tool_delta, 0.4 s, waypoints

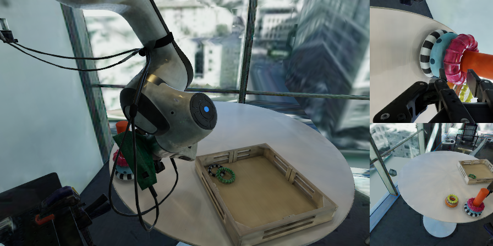R -145 392 509, -52 68 51, -48 -73 48, 33. Camera 495, -1 48 88, 100 1 0

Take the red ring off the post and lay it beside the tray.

R500501543500500500499
